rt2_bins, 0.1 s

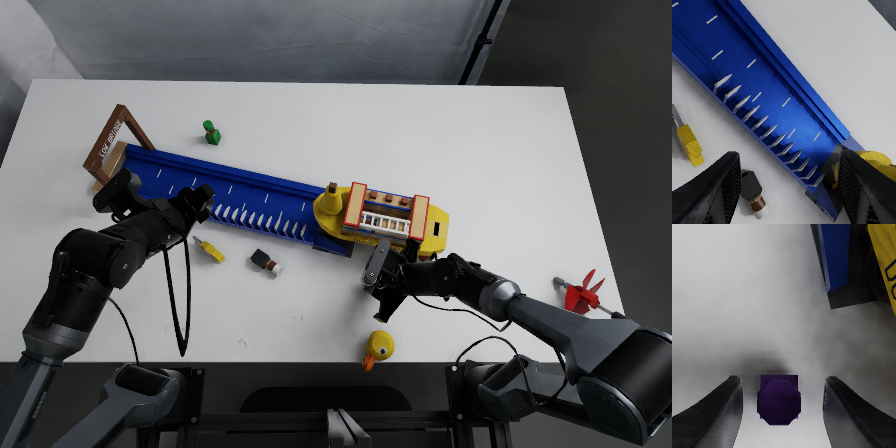R 200 -96 65, 22 45 -87, 90 -44 0, 43. L 271 219 241, 62 -18 -77, 40 -77 50, 53. Camera -6 2 851, 38 -2 -92, -1 -100 2

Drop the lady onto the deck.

0 128 128 127 128 129 129 157 128 128 128 128 128 128 119
